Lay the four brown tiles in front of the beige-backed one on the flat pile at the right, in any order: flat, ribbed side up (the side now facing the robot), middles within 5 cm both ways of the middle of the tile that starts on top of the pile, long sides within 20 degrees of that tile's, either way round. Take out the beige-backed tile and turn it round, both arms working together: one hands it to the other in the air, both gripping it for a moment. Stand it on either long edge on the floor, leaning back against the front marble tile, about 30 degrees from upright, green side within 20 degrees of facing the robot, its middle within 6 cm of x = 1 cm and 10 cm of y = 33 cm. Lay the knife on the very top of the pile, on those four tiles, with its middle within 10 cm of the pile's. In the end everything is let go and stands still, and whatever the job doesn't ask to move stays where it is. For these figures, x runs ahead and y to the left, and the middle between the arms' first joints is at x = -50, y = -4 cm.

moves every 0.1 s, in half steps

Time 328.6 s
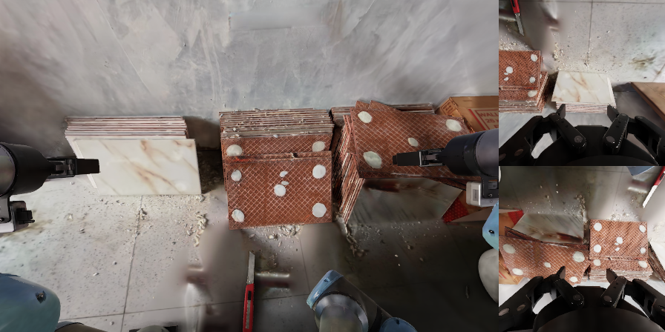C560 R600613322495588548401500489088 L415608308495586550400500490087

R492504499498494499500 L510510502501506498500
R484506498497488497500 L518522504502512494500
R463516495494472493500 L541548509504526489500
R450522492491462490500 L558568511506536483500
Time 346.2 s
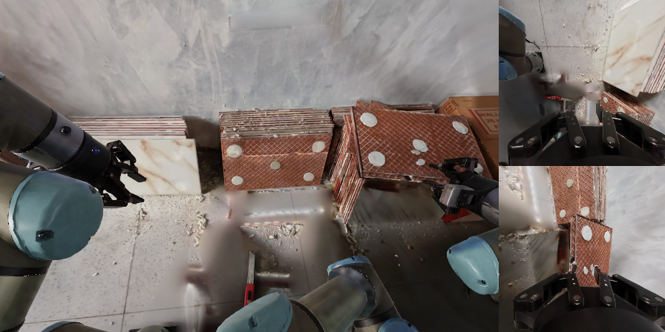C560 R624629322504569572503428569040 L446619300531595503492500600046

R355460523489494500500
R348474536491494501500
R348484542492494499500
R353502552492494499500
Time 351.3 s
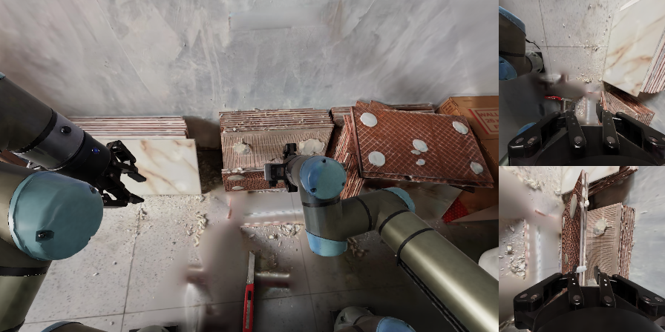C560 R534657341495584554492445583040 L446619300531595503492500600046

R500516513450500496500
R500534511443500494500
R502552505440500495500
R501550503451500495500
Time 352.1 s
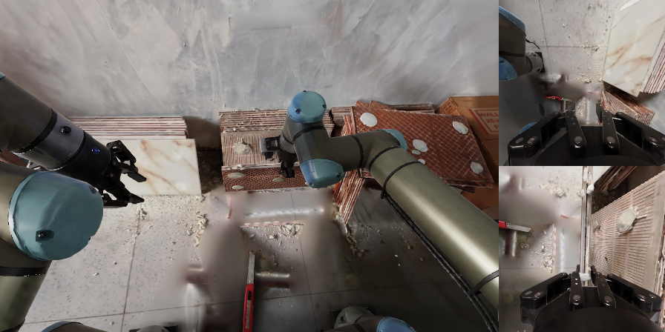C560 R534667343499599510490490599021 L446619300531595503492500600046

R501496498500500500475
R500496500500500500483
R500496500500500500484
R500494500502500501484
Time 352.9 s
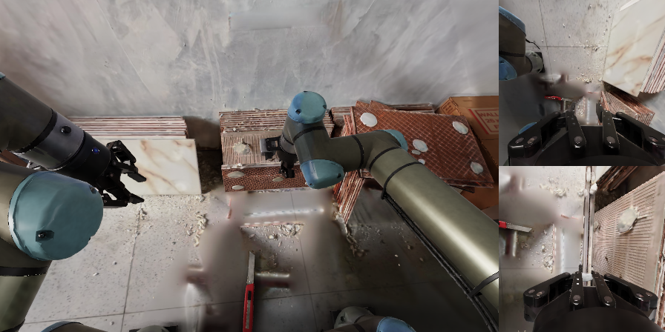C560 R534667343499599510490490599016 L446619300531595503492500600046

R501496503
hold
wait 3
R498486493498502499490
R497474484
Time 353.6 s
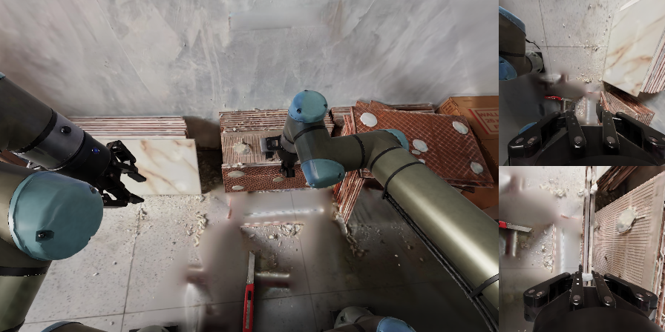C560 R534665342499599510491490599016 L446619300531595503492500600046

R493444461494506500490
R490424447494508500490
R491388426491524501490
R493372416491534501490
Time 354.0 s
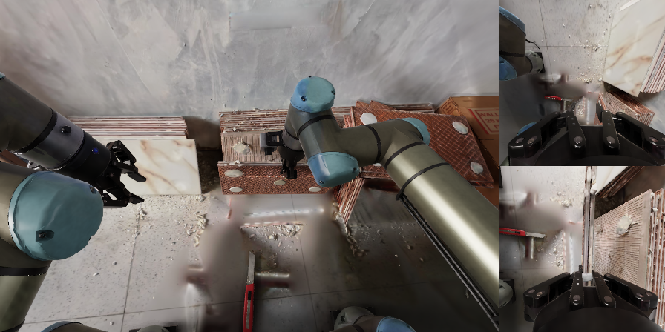C560 R533653335500600507496493600016 L446619300531595503492500600046

R500358406493552502490
R503360405493560502490
R514356409496574500490
R520354416493578502490
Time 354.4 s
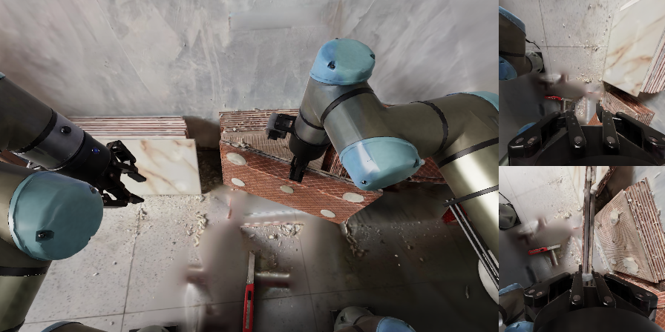C560 R534627318500600502532498595016 L446619300531595503492500600046

R540358442496588500490
R555364467496594500490
R574380502498600499490
R583390518499600502490
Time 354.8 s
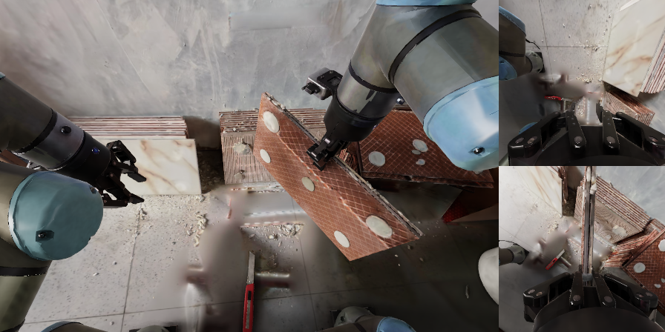C560 R544599311500600500583500555016 L446619300531595503492500600046

R599412532499600502490
R605420534499600502490
R620438540500600504490
R628448545502600505490
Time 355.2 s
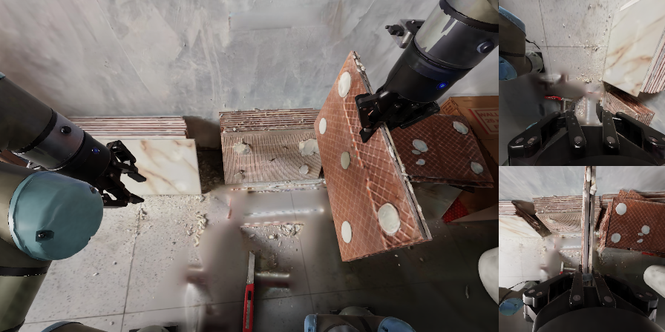C560 R564585318499600502600501495016 L446619300531595503492500600046

R645468551504598508490
R653478554502596507490
R663492556504594508490
R662496558505592508490
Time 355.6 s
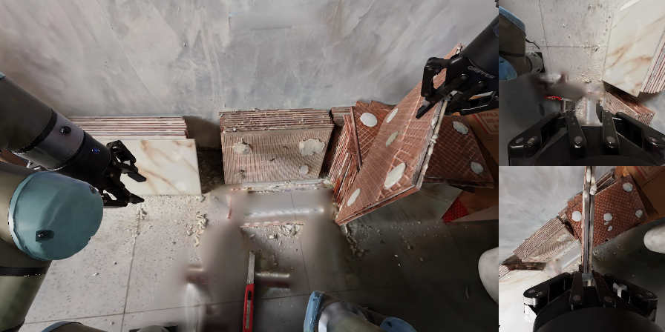C560 R592580327497600506579506440016 L446619300531595503492500600046

R663502556505590508490
R661502560505590508490
R654506574509584510490
R646510590515580510490
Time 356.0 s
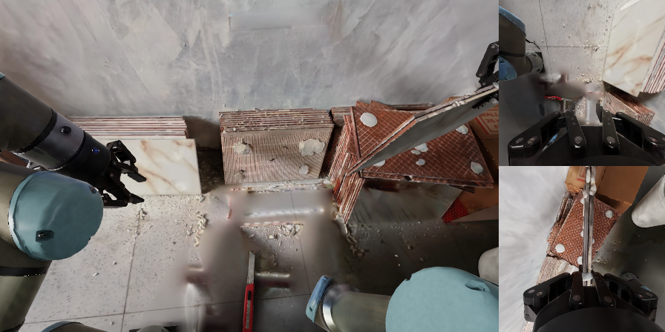C560 R618581337497599512541512409017 L446619300531595503492500600046

R623520616524568509490
R500500500500500500490
R500500500500500500490
R503500491
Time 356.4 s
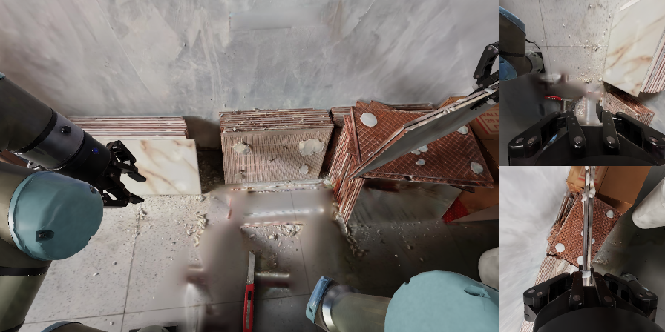C560 R617581336497599512543512410016 L446619300531595503492500600046

R497496484
R487496476
R488490468
R485496477
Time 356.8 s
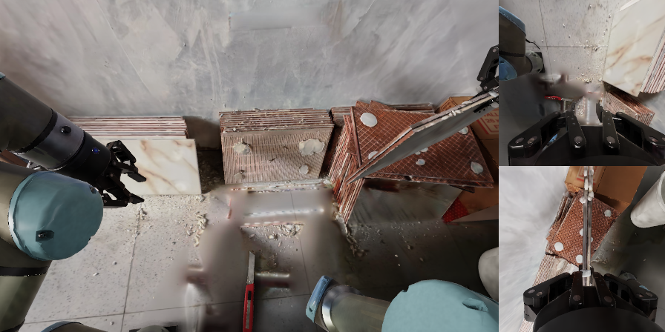C560 R615580332498599512542512410016 L446619300531595503492500600046

R483500477
R485500477
R483500477
R483498477
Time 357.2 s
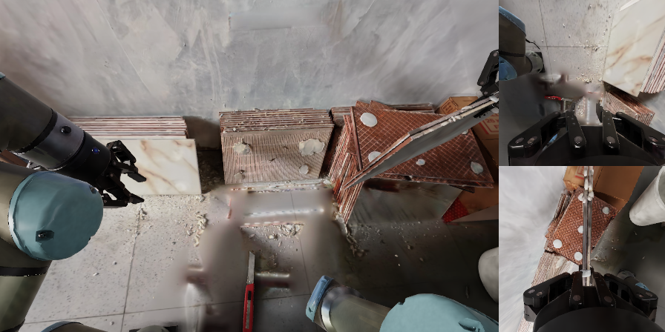C560 R613579328498599512542512410016 L446619300531595503492500600046

R483498477
R483500477
R483500477
R488502485
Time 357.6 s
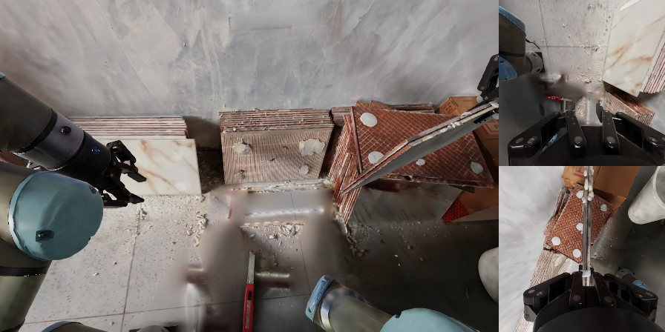C560 R610578324498599512542512410016 L446619300531595503492500600046

R494502493
hold
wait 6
R505500508500502500490
R511500517500506500490
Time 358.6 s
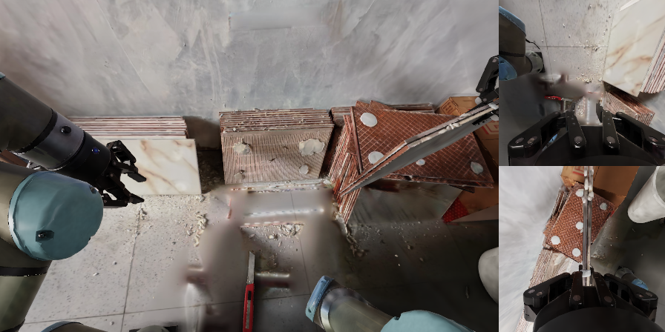C560 R610579325497599512542512410016 L446619300531595503492500600046

R525498537502512501490
R537494550504516500490
R553494571504524500490
R561494582504528500490
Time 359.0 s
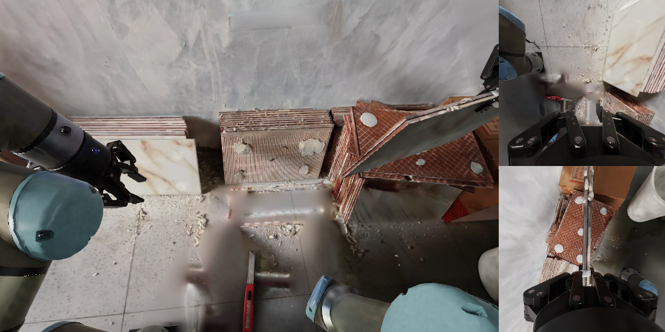C560 R617578334498599514531513406016 L446619300531595503492500600046

R568494593504532500490
R569494596504532500490
R570492594504532500490
R571492597504532501490
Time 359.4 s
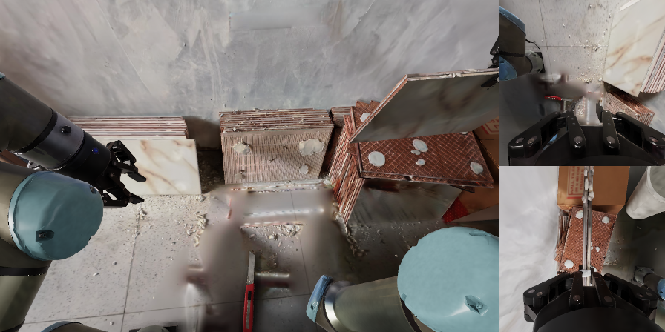C560 R629578351501599516512516402016 L446619300531595503492500600046

R566496597506530502490
R563500600504528500490
R551508598504520500490
R544508595503514499490
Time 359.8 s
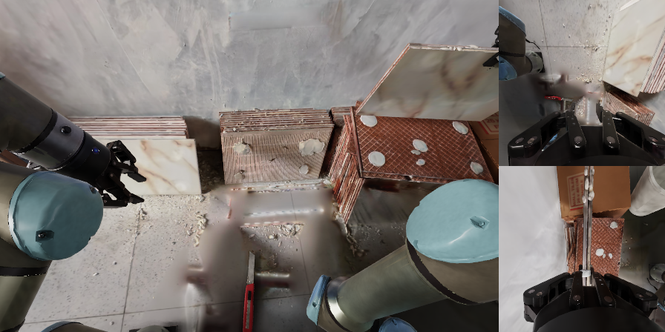C560 R639578369503598518496518402016 L446619300531595503492500600046

R531512578502510501490
R522510561502508501490
R512520532
R506528517
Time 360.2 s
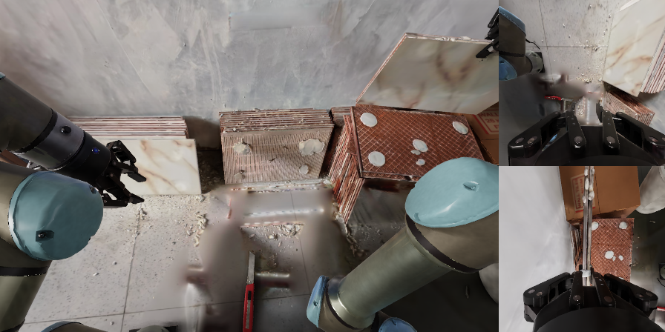C560 R643582379503598518492518402016 L446619300531595503492500600046

R501528503
R500514500
R499506497
R501506498
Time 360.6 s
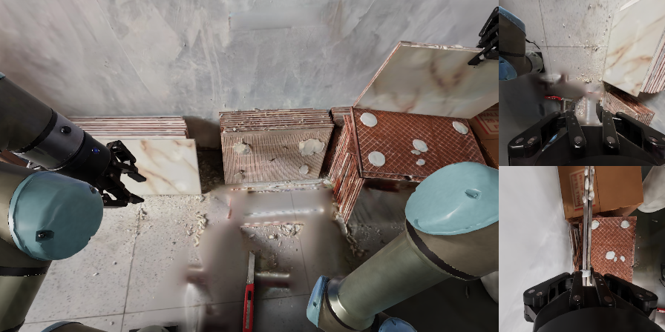C560 R643587380503598518492518402016 L446619300531595503492500600046

R501500498501500498520
R501496498501500498520
R501492498501500498520
R499498497500500500513
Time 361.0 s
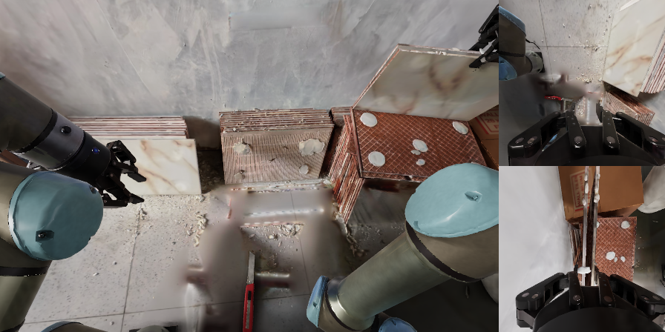C560 R643586380504598519492519402036 L446619300531595503492500600046

hold
hold
hold
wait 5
R500506487508500501500
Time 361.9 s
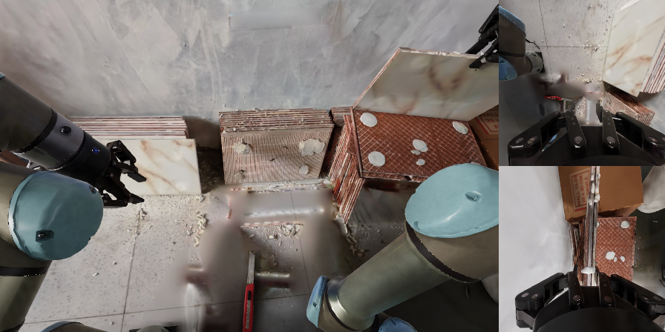C560 R643586379504598519492519402036 L446619300531595503492500600046

R501512475517498500500
R502518449530498500507
R500524436539498499507
R499528423545498500509
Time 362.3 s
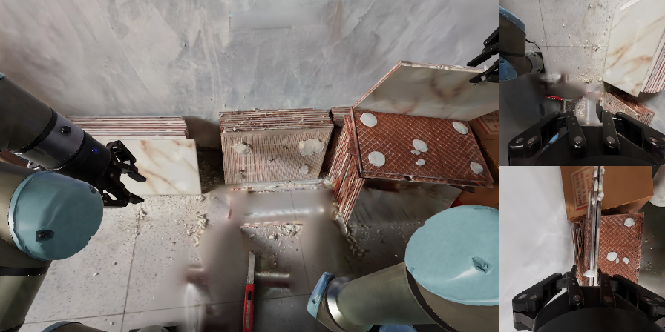C560 R643590370503593537493537407043 L446619300531595503492500600046

R495528421548498496500
R494532417550500497500
R495534411551500495500
R494544412546500496500
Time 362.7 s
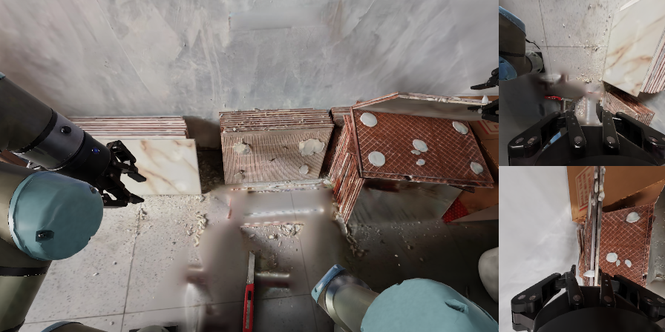C560 R642596357504580560493560421045 L446619300531595503492500600046

R494552417540500496500
R494566425529500498500
R495574432520500497500
R496582443510500497500
